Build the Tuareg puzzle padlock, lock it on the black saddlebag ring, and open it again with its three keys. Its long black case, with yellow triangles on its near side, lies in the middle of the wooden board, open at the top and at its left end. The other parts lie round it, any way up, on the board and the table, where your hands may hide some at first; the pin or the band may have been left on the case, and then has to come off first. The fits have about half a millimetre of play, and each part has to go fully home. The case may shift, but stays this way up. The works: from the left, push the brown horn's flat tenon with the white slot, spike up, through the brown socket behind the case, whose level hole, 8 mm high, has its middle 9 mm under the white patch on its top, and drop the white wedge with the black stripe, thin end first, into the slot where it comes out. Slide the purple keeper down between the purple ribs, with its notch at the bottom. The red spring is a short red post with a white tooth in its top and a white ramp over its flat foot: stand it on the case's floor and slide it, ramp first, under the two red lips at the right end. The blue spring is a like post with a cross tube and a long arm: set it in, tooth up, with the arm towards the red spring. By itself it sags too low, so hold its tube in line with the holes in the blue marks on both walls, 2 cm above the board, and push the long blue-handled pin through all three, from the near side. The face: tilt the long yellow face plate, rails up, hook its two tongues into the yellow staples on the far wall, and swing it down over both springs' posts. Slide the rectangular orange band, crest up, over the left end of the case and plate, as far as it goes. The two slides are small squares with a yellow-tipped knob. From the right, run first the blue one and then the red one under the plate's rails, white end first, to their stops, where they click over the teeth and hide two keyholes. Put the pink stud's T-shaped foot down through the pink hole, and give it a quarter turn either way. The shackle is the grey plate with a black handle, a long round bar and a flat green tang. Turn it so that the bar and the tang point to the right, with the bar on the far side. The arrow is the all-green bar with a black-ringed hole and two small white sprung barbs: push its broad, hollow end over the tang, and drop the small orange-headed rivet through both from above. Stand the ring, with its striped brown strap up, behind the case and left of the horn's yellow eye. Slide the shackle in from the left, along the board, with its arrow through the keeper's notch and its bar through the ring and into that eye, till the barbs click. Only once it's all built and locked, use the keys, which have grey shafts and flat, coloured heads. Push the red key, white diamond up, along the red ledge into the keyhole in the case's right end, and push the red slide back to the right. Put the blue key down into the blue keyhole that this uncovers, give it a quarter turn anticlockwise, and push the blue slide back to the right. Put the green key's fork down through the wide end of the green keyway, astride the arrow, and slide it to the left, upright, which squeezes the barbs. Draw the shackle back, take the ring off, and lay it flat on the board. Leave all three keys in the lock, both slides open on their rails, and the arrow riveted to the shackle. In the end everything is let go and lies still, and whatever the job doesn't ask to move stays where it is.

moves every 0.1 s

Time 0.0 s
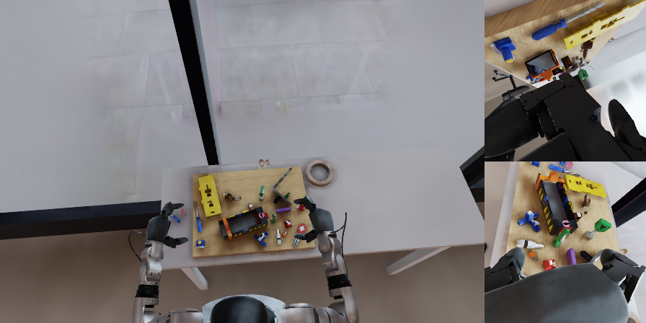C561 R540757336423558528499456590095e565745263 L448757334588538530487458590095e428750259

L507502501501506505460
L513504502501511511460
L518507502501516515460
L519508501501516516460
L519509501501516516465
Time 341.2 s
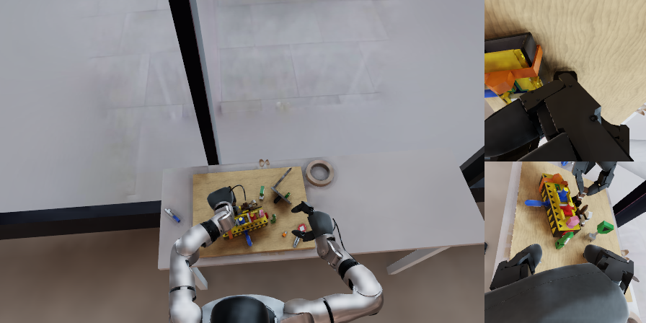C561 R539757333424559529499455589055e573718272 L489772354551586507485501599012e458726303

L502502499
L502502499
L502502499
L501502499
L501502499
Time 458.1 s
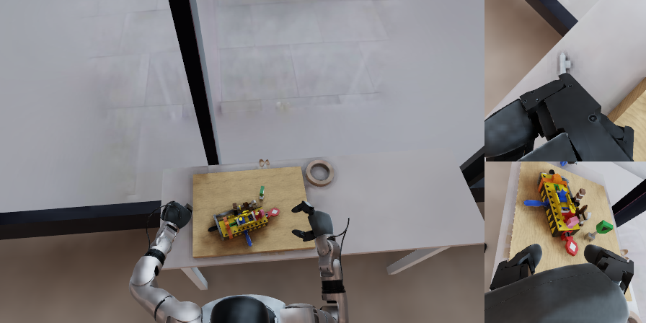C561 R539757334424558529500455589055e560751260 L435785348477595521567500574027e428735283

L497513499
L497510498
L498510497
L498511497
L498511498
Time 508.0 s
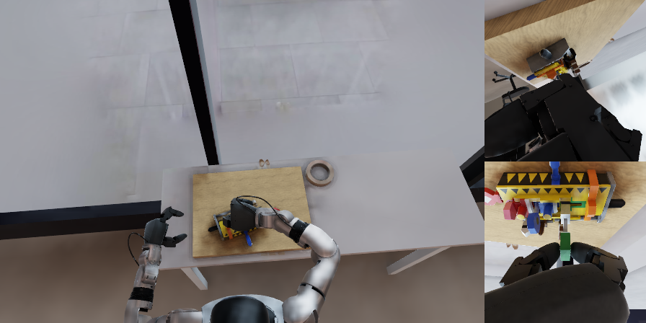C561 R492756340482583552405500468011e551721299 L447756331587538531487458590055e424745256

hold
hold
R500502500
R500504500501499499493
R500504500
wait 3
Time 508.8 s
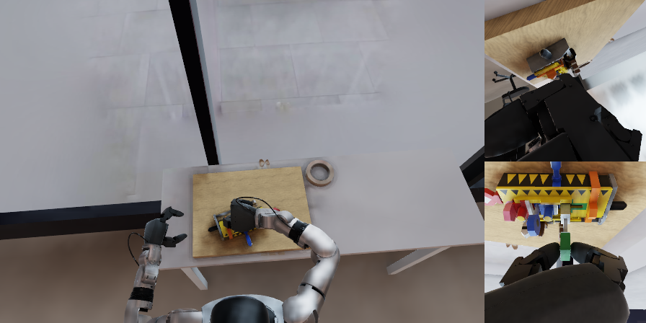C561 R492757340483583553406502467011e551721299 L447756331587538531487458590055e424745256

hold
R499502500
R500504500
R500503500
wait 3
R500502500
R500504500500501501493
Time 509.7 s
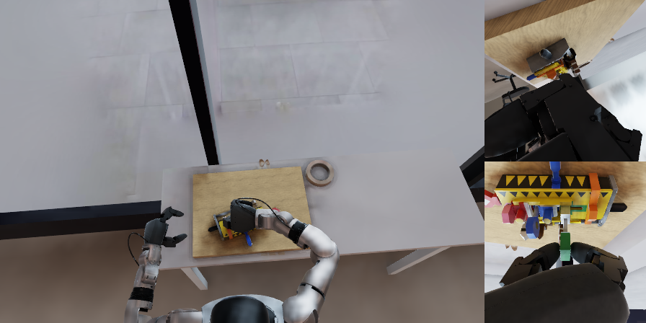C561 R492758340483583553406501467011e550722299 L447756331587538531487458590055e424745256

R500503500
hold
hold
hold
R499502500
R499504500
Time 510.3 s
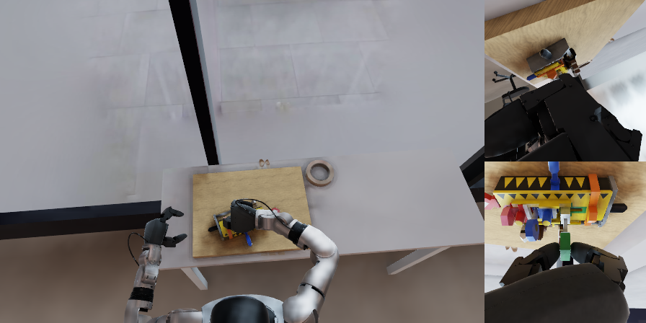C561 R492759340482583553405501468011e550723299 L447756331587538531487458590055e424745256

R500503500
R501502500
hold
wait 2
R501503500499499499493
R501506501
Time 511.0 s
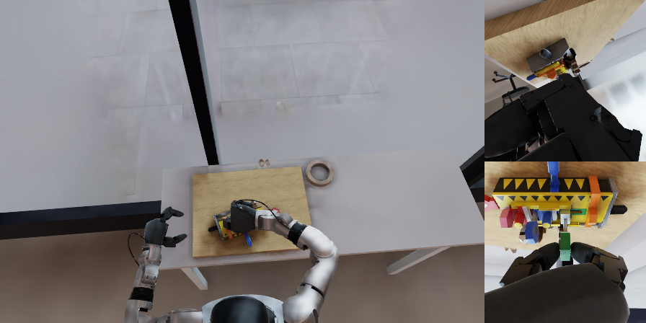C561 R492760340482583553406501467011e550723299 L447756331587538531487458590055e424745256

R501507501
R500504500
R500502500
hold
hold
R500504500
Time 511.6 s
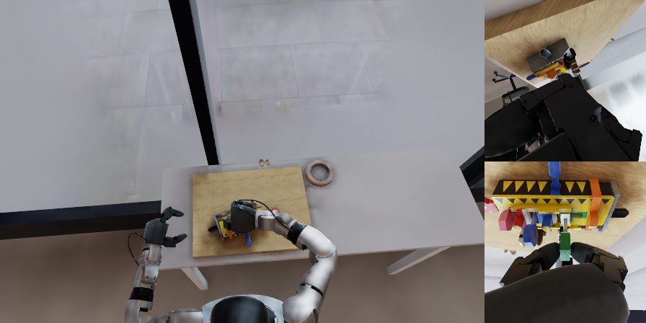C561 R492761340482583552406501467011e550724299 L447756331587538531487458590055e424745256

R500507500
R501508500
R501505500
R500502500
hold
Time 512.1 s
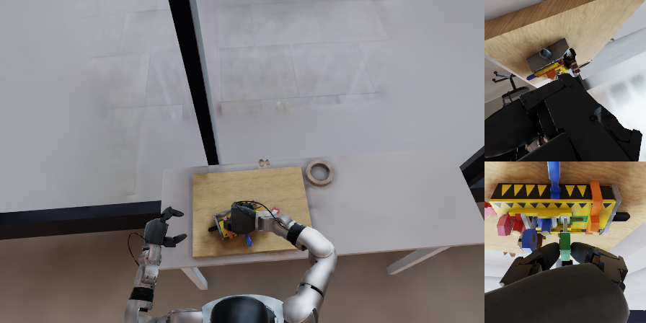C561 R492763340482583552406501467011e549725299 L447756331587538531487458590055e424745256

hold
R500504500
R500507500
R500507500
R500504500
hold
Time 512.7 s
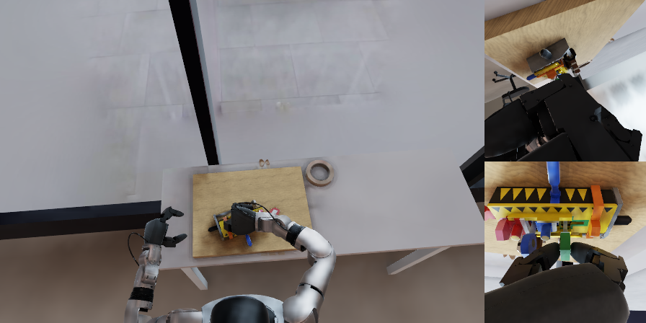C561 R492765340483583552406501467011e549726299 L447756331587538531487458590055e424745256

hold
hold
hold
R500502500500501501493
hold
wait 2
